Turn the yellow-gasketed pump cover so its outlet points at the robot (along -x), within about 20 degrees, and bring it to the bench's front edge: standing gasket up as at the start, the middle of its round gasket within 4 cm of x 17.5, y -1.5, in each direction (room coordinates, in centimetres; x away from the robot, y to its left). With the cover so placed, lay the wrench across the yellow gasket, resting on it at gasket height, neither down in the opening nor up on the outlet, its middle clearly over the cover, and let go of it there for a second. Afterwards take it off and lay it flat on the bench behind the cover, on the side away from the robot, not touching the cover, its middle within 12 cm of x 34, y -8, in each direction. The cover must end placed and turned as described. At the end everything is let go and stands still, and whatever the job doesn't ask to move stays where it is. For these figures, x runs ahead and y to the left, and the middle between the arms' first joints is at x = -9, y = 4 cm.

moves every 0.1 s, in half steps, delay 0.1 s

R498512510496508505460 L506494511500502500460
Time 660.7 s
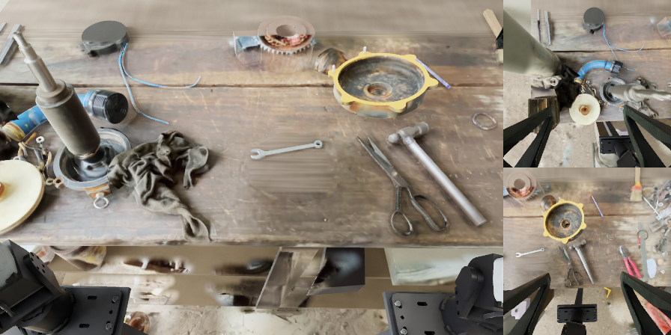C556 R589564342502589545600499499099 L382563347503588547600499495098

R493524519490516507460 L514490522499504502460
R485552542478536514465 L528474553502508505473
R479572559469554519483 L540456576505510509491
R477592578459578521492 L561454588508514510500
R477594588457596517500 L573462589506516511500
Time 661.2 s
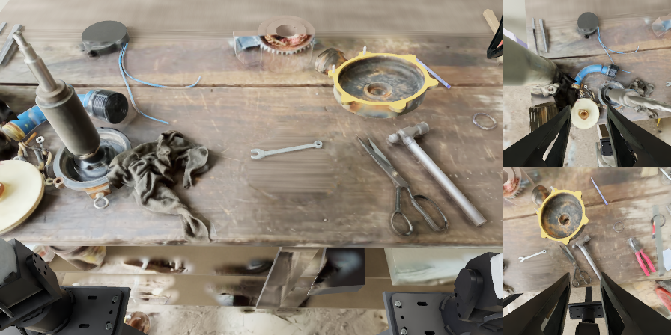C556 R585578350499597525598506479043 L389559358505588547599502486051

R477594593461604508500 L592486567502522510500
R477594593464608501500 L602506547498524510500
R482584577471594495500 L616530521490528511500
R486578564480580491500 L625552505484532510500
R494552541491554491500 L630560494482534511500
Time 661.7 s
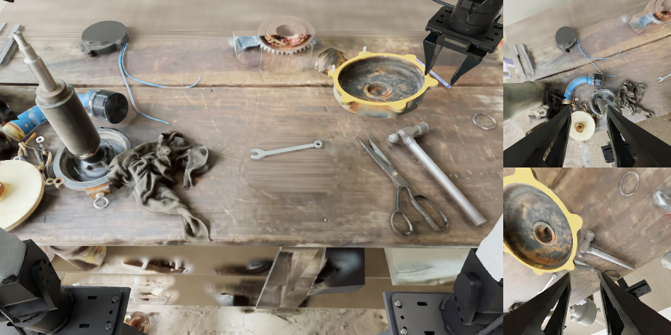C556 R580603367502600491568492427042 L416565367511593536591505460051

R496530527500534491500 L629552489484534510500
R501506518505518494500 L629546487491536509500
R500496515507510494500 L630550490496536509500
R499496511504504495500 L632554491497536507500
R499496511504502495500 L633554489497536505500
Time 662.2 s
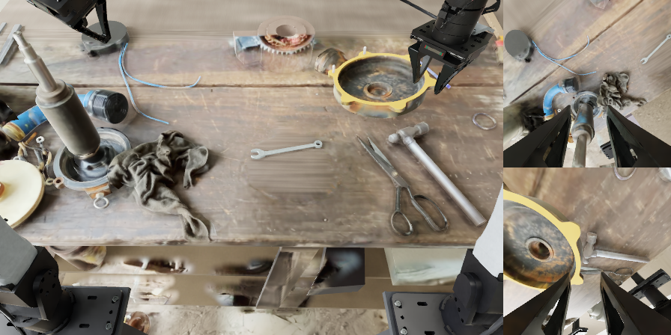C556 R579606368502599489559490420042 L442577365514596525577506436051

R499496511504502495500 L632558491496536505500
R499496511504500495500 L634568492491536505500
R500496509 L633578489491536505500
R500496509 L633578484492536503500
R501496507 L630576476493538501500
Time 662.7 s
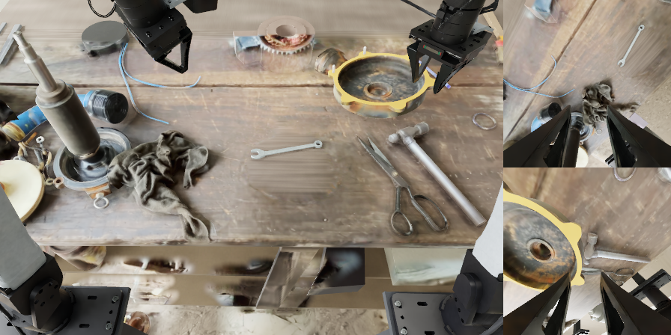C556 R579606369504599490559490420042 L471590363518597517556504417051

R502498505 L632578471494538499500
L632580467494540499500
L635582461493542497500
L622584464493538497500
L613580471496536494500
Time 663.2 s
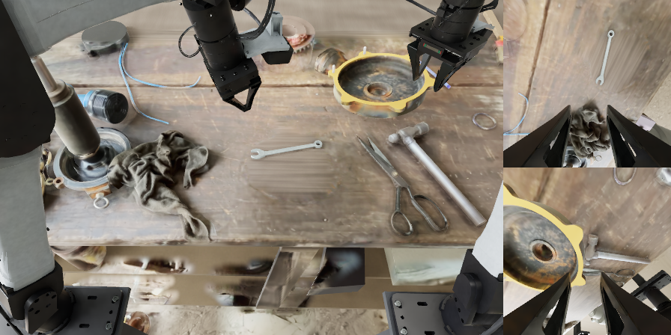C556 R579606369504600491559490420042 L499609356520598507530501405051

L586572480499528493500
L565566484499520493500
L537554486498512495500
L517550486495508497500
L510534487494506499500
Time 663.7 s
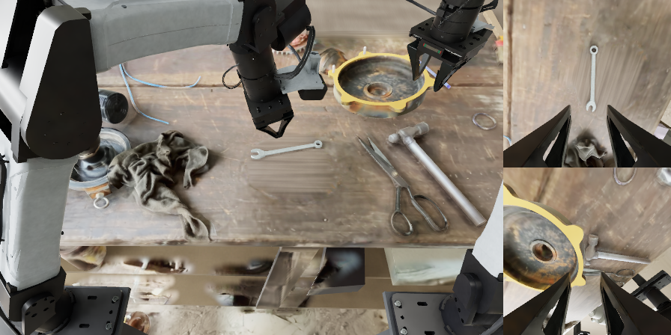C556 R579606369504600491559491420042 L508620355523597507522501402051

L510520489496506498500
L510512492496506498500
L510510492496506498500
L512508492
L512508492
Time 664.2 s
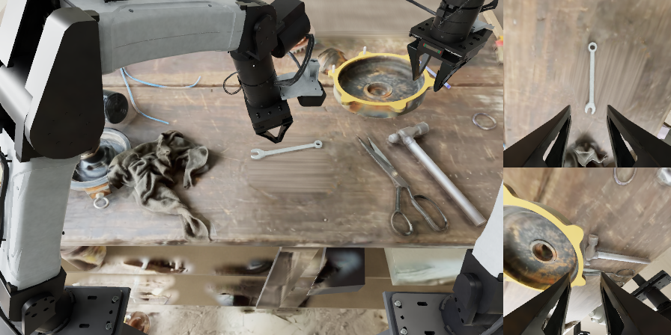C556 R579606369504600491559491420042 L508621355523597505521500402051

L511506494
L509500495
L507496499
L506496501
L504496502
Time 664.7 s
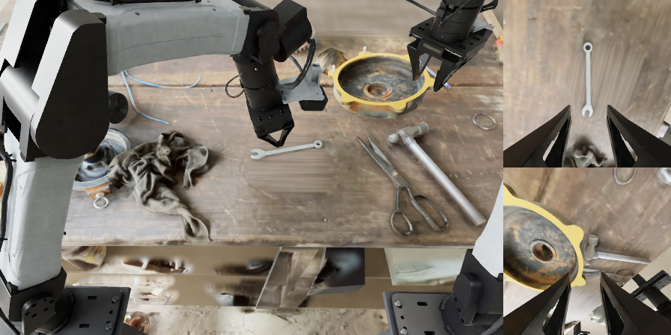C556 R579606369504600491559491420042 L509623353523597503519498402051

L503496503
L503496503
L503496503
L503496503
L503496503
L501496503
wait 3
R499510502 L504510502500498500478
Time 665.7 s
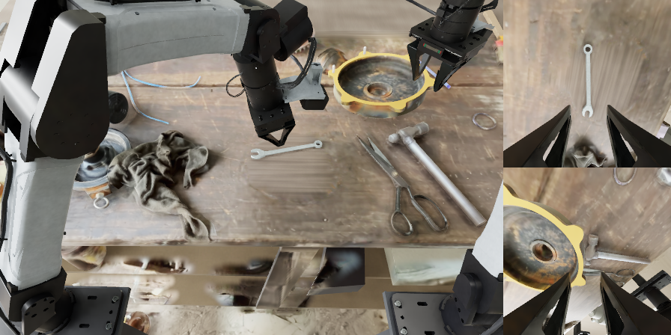C556 R579606369504600491559491420042 L509622354524597503519499402051

R498518504 L508520502500498500478
R497540501 L515546500500500500489
R496560494 L519566498
R497570483491500500500 L511572494496500505500
R497568479491500500500 L501572487494498508500
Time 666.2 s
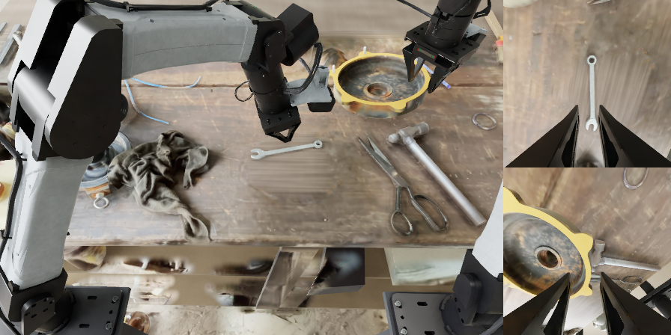C556 R579612373504600495559494419042 L515628356527596506517502402029

R498556477491500500500 L493558486494496508500
R498544477491500500500 L489548486494496508500
R498528481493500501500 L486540487494496508500
R498522481493500501500 L485536489494496508500
R498516481494500499500 L484530488495496506500
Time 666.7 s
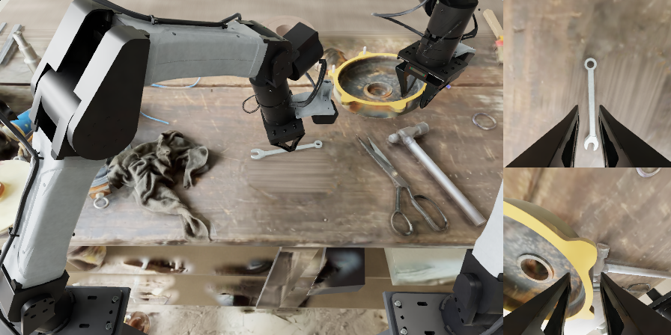C556 R579619372504600494559493419042 L516634356527596505517501401029

R498516481494500499500 L485526489495496506500
R499512484494500499500 L484522488495496506500
R499510484 L484522488495496506500
R499510484 L484522488495496506500
R499510484 L484522488495496506500
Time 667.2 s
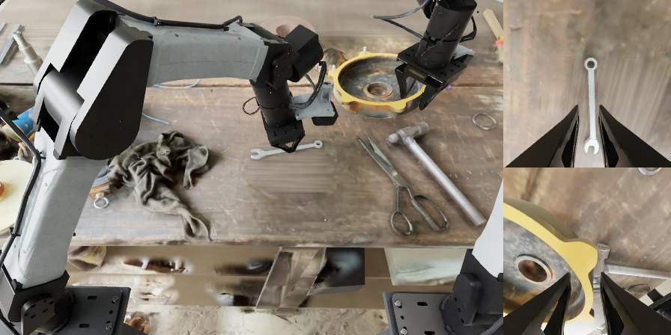C556 R579620371504600494559492419042 L516635356526596505517501401029

R498508486 L487518490496496505500
R499502493 L490512493
R498500495 L495506497
L496502498
L496502498
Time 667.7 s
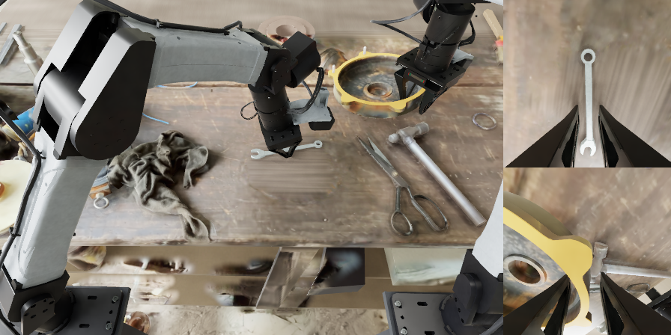C556 R579622370504600491559490420042 L515637355525597504519499402029

L496502498
R502496501 L496502500
R502496501 L496502498
R502496501 L496502498
R501496503 L496502498
R499496502 L496502498
R499496502 L496502498
R501496503 L496502498
R499496502502500501460 L498502499499500502471
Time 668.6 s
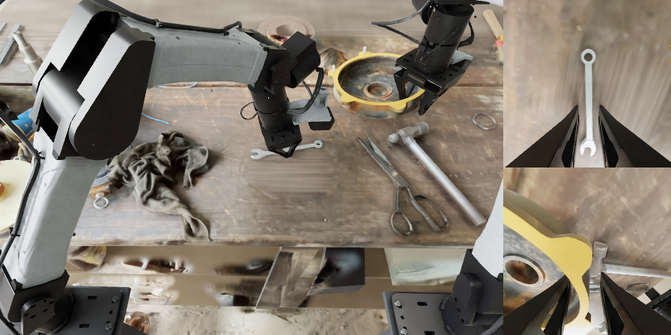C556 R579622370505599491559490420042 L515637355525597504519499402029

R499496502502500501460 L498502499499500502471
R499496502502500501483 L499502497499500502491
R499496502502500501489 L498502499499500502492
R501496503501500503489 L500500500499500502492
R499496502501500503489
R499496502 L500492500
R499496502 L498482499
R499496502 L487460499500496500492
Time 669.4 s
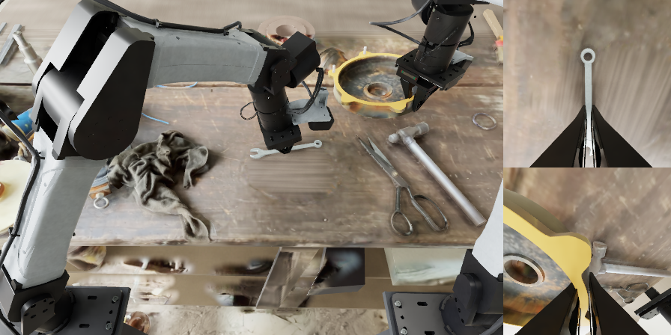C556 R579622369505599491559490420012 L514637354524597504519499402009

R499496502 L482436501501494498492
R498496504 L459406503503478499492
R500496504 L444378511506462496492
R498496504 L421354518512440492492
R497496505 L400348526515422492492
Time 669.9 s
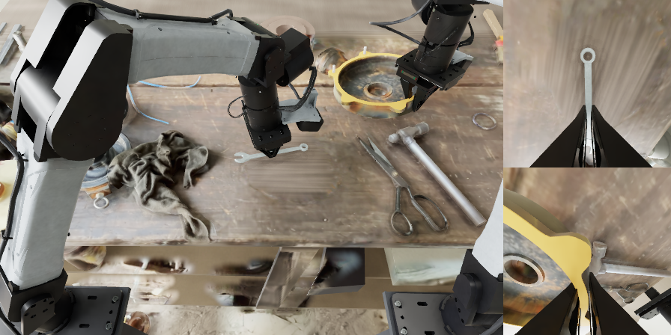C556 R579622369505599491559490420012 L503627349516599501532495405009

R497496505 L382354522514408493492
R498496504 L375364517513402495492
R500496504 L372370515514398493492
R497496505 L370372515517398492492
R497496505 L381382515519404491492
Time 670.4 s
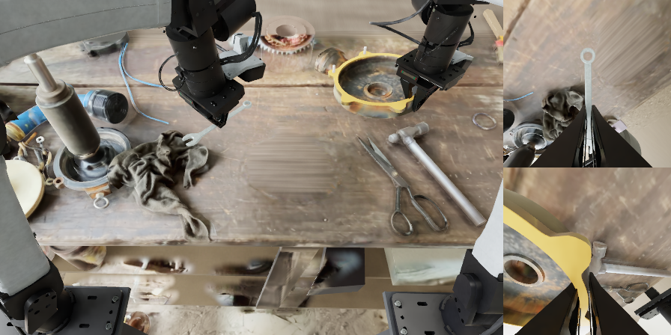C556 R579622369505599491559490420012 L477605349509599511579500439009

R497496505 L392392514522414490492
R498496504 L420416511519432491492
R498498504 L440434510518450491492
R498498504 L466452511515468492492
R499498502 L480462510512482492492
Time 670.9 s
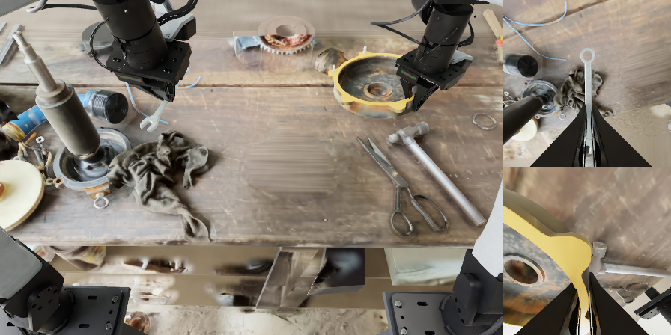C556 R579622369505599490559489420012 L462593349504598519597501475009

R499498502 L488468508511490494492
R497498501 L490468507511492494492
R497498501 L492468507511494494492
R499498502 L492468507511494494492
L492472507511496496492
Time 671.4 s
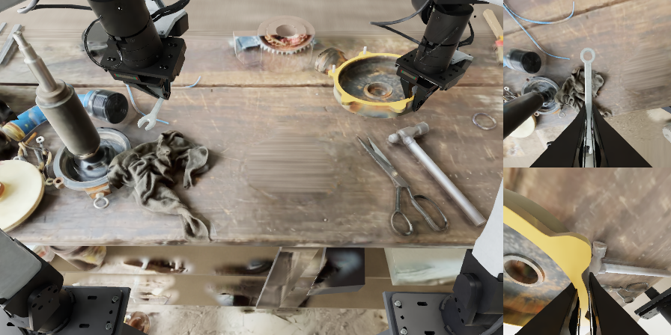C556 R579622369505599490559489420012 L461591349504598521598501478009

L497478507508498497492
R497498501 L499486506
R497498501 L502492505
L504492506
L504492506
L502492505
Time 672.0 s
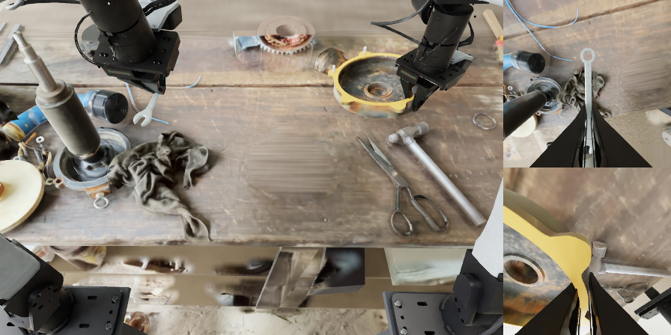C556 R579622369505599490559489420012 L460589350505597523598500479009

L503496503
hold
hold
hold
hold
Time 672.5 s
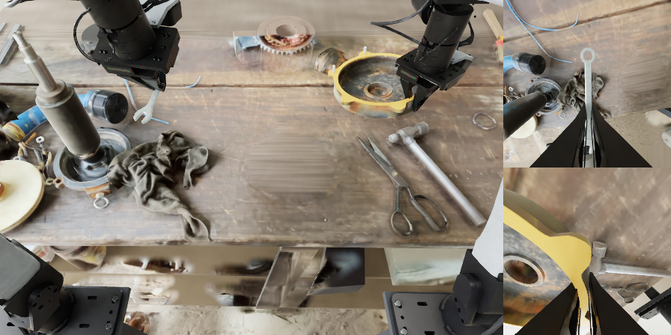C556 R579622369505599490559489420012 L461589350505597524598500479009

hold
R499494502
R499488502
R497478501502498501490
R497468503
R493458501504488502490
R490448502504478500490
R480448504506460501490
R469450510509442500490
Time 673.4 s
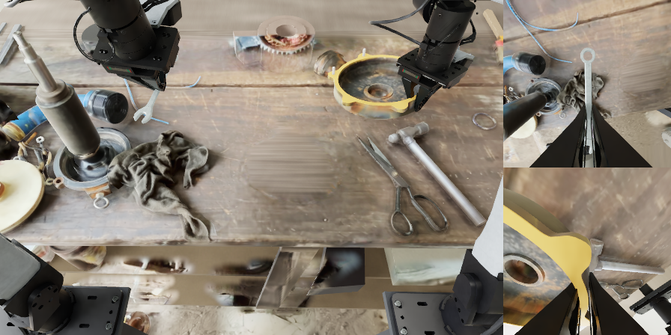C556 R579620367505599486563486423012 L461589350505597524598500479009

R452454518512426503490
R437456522511412505490
R420460529510404507490
R413462535507400508490
R408466541507402510490
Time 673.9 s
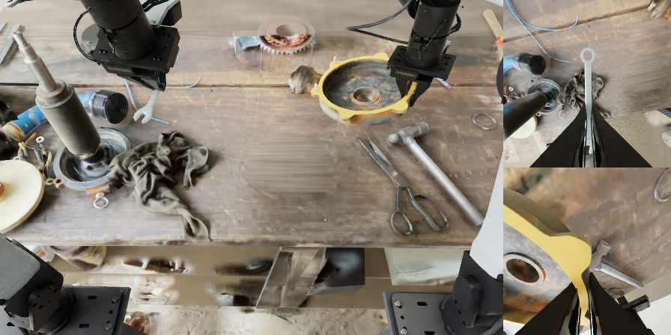C556 R573618371511599490590486459012 L461589350505597524598500479009

R410466542506406511490
R412464537506410511490
R412462532504410511490
R411462521504410511490
R409462511501410512490
